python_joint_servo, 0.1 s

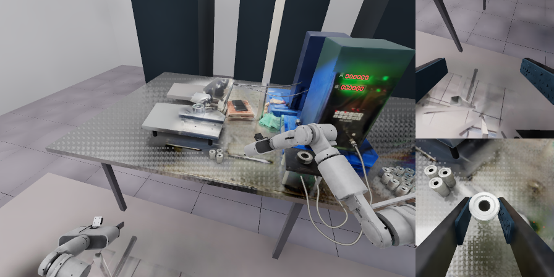R joints -38 85 73 -60 24 65 -10, 729 -191 99, 65 26 -71, 38 -93 0, 30. L joints -81 -91 105 -99 19 45 -23, 516 408 -135, 74 0 -68, 1 -100 1, 94. Torso joints 255. Base. Camera 55 2 646, 81 0 -58, 0 -100 1
right.servo_j([-0.666, 1.489, 1.268, -1.040, 0.425, 1.130, -0.167])
right.gripper.move(0.030)
left.servo_j([-1.409, -1.583, 1.836, -1.722, 0.330, 0.778, -0.396])
left.gripper.move(0.094)
torso.move(0.255)
base.move(0.000, 0.000, 0.000)

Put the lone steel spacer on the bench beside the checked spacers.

right.servo_j([-0.649, 1.563, 1.282, -0.845, 0.388, 0.973, -0.212])
right.gripper.move(0.000)
base.move(0.000, 0.000, 0.003)
